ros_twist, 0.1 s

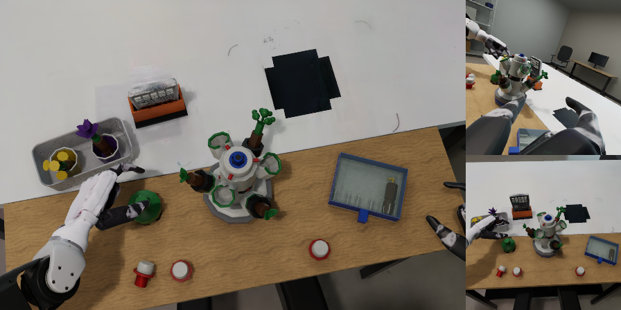R 341 -287 219, 60 80 2, 75 -58 31, 51, tips 1 86 170, 0 153 180, -12 94 122, -29 102 125, -46 105 121. L 459 179 147, 10 -78 -62, 99 2 14, 46, tips -3 98 159, -3 167 162, 11 110 106, 31 106 108, 49 108 108. Camera 181 63 1005, 34 -5 -94, -15 -99 0

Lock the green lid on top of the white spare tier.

right_twist: {linear: {x: 0.000, y: 0.000, z: 0.000}, angular: {x: 0.00, y: 0.00, z: 0.00}}
right_gripper: {position: 0.050}
right_thumb: {thumb_x: 0.000, thumb_y: 0.000, thumb_z: 0.000}
right_index: {index_x: 0.000, index_y: 0.000, index_z: 0.000}
right_middle: {middle_x: 0.000, middle_y: 0.000, middle_z: 0.000}
right_ring: {ring_x: 0.000, ring_y: 0.000, ring_z: 0.000}
right_little: {little_x: 0.000, little_y: 0.000, little_z: 0.000}
left_twist: {linear: {x: -0.026, y: 0.034, z: -0.077}, angular: {x: -0.04, y: 0.12, z: 0.16}}
left_gripper: {position: 0.045}
left_thumb: {thumb_x: 0.000, thumb_y: 0.000, thumb_z: 0.000}
left_index: {index_x: 0.000, index_y: 0.000, index_z: 0.000}
left_middle: {middle_x: 0.000, middle_y: 0.000, middle_z: 0.000}
left_ring: {ring_x: 0.000, ring_y: 0.000, ring_z: 0.000}
left_little: {little_x: 0.000, little_y: 0.000, little_z: 0.000}
